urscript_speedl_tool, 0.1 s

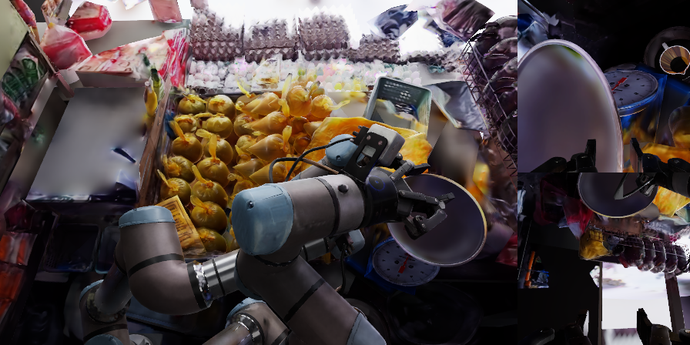R 249 448 241, 88 34 33, -35 0 94, 53. L 329 848 373, 56 82 -12, -81 57 17, 39. Camera 1075, -4 86 51, 100 5 0

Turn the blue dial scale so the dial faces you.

speedl(in_tool([0.000, 0.000, 0.000, 0.00, 0.00, 0.00]), a=5) # right
rq_move(101) # right
speedl(in_tool([-0.007, -0.007, -0.260, 0.00, 0.00, 0.00]), a=5) # left
rq_move(140) # left
